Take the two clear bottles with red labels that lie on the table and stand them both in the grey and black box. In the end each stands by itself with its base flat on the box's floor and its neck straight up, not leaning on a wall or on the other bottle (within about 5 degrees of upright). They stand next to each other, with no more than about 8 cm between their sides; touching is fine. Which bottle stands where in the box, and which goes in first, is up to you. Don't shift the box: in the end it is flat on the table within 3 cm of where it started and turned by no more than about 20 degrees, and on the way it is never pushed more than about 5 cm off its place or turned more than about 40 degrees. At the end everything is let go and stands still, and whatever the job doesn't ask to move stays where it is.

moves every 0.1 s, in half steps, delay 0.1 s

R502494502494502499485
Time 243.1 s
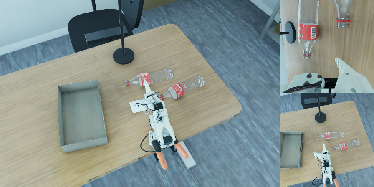C555 R504734408482572567533569435114

R503486507491502496485
R501478515489504496490
R500476518486504497500
R501476525484506497500
R500478531484506497500
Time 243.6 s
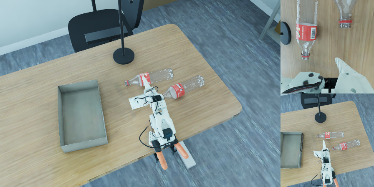C555 R504731411486582556534557425100

R499480535482508496500
R500482539482508496500
R500486539480506496500
R500490539478506496500
R500494541478508496500
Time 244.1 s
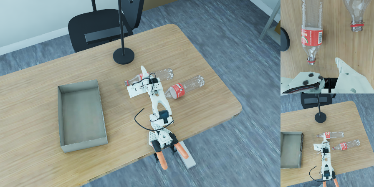C555 R502727420491590543532543416100

R500498541480508496500
R502502541482506496500
R502506539482506496500
R501508535482506496500
R502510531482506496500
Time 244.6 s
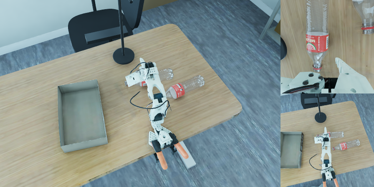C555 R501728430496596527529527408100

R504508519490504498500
R506512509492504498500
R505516507492502498500
R505516507490502498500
R505514507492502498500
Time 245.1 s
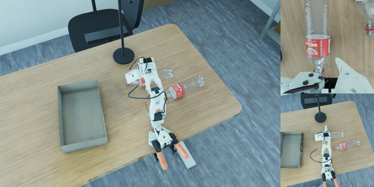C555 R501732433499598518528517405100

R505512507494502499500
R505510505494502499500
R505512505492502498500
R505508505494502499500
R505504503
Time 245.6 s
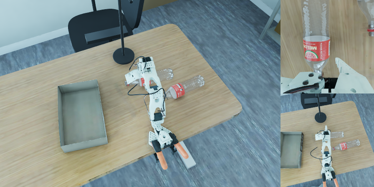C555 R501735434500599512528511405100

R506500501
R506498501
R506498501
R506498501
R506498501
R504496503
R504498501
R506498501
R506498501
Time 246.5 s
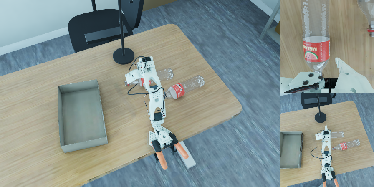C555 R501735434500599512527511404100

R504498501
R506500501
R506498501
R505528507492502498500
R504556511482502496500
R506562511484502497500
R506556509492502498500
R503542513
R501532513
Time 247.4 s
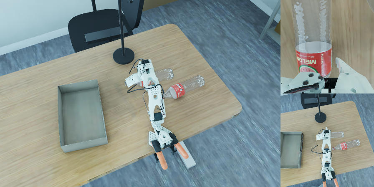C555 R501748436503600501527500404100

R503520513500502500490
R501510515502500500490
R502504511502500500460
R505500503500502500460
R506498501500502500460
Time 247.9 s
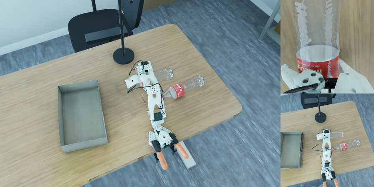C555 R501752438503600502527501404076

R506500501500502500460
R504500499500502500460
R504500499500502500460
R507488495
R507476495
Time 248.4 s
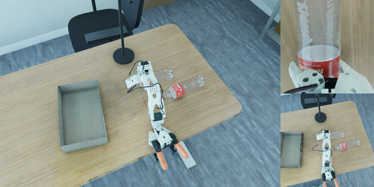C555 R501752438503600501527500404070

R506462493
R506452491504500501490
R508450491508500502490
R506454489510500502490
R505474495
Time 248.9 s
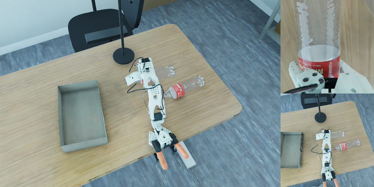C555 R501742436502600504527504404070

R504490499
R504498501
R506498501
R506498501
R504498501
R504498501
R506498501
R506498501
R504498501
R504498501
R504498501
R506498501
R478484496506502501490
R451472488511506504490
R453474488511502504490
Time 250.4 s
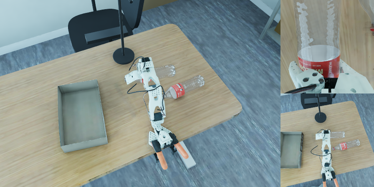C555 R499738435501600508523507403069

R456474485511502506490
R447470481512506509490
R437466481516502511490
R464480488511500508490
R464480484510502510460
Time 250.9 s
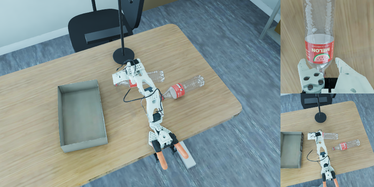C555 R485731429494598517519518404037

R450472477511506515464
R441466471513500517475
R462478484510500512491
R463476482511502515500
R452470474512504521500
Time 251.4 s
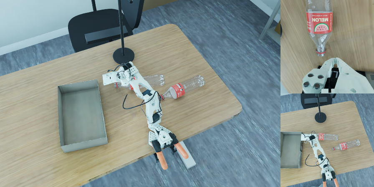C555 R474725424483595526511528405000

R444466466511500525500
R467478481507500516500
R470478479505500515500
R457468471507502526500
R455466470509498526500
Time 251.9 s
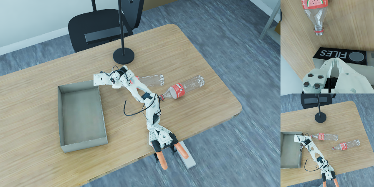C555 R462719416466588532504535406000

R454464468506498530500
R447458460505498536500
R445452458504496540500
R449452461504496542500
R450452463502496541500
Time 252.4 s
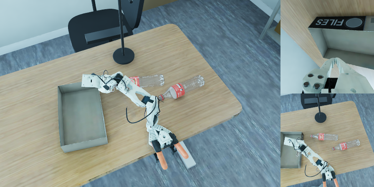C555 R450710407443575533495537407000

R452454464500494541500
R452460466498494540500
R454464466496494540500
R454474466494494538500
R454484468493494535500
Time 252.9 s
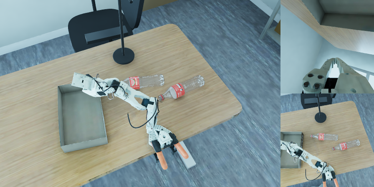C555 R436699397416546528485529406000

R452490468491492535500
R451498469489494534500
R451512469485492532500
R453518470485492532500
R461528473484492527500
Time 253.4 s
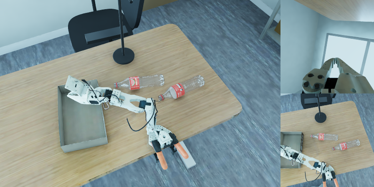C555 R424697389404520520483514402000

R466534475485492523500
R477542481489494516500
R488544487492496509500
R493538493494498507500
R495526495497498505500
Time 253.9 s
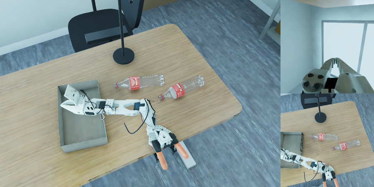C555 R418706384401503513487500401000

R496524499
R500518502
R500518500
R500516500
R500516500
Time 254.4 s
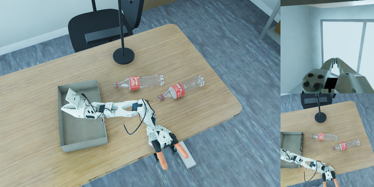C555 R417711383401502512488499401000

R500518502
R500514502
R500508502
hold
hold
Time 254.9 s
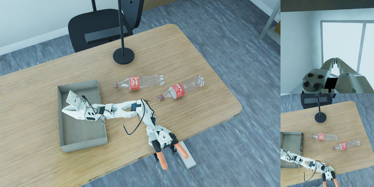C555 R417713383401503512488499401000

hold
hold
R508502510504504491540
R514508519506506479540
R521512527506508469540
R526510534509508465540
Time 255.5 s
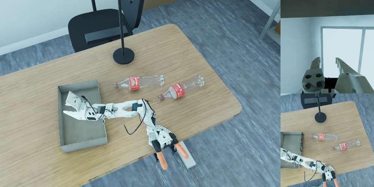C555 R419716384402516513487501401040

R531510537512510464540
R535510538512508464540
R539508539512508464531
R543508540510508463518
R545506538510506463507
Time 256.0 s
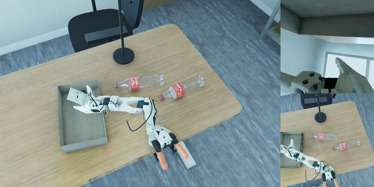C555 R428721392413545521483514402095

R547504538509506465500
R551502541509506465500
R553502542507504465500
R557500542507504465500
R559502543507502465500
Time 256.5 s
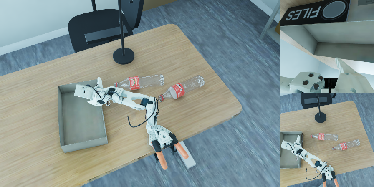C555 R441724402435571528486525404099

R561502543505502466500
R562502544503500466500
R543498529503500478500
R541498527502500480500
R556504534500496471500
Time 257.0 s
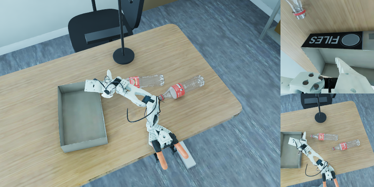C555 R455726411457585530494530405099

R550502533499500477500
R551504529496500479500
R561504533495496474500
R562504535495496476500
R563506533494496478500
